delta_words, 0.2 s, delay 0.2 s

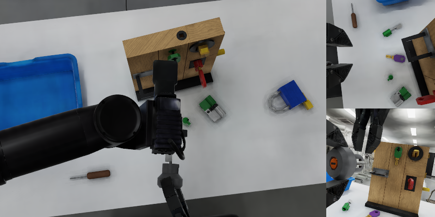R 13 972 41, -37 4 93, 17 99 3, 60. L -12 930 135, -7 100 2, 100 7 -4, 32. Camera 1178, 0 98 22, 100 0 0

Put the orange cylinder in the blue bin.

R left 20 down 2 away 22 ccw 1 tipleft 8 close 42 L down 1 near 1 tipaway 0 close 1
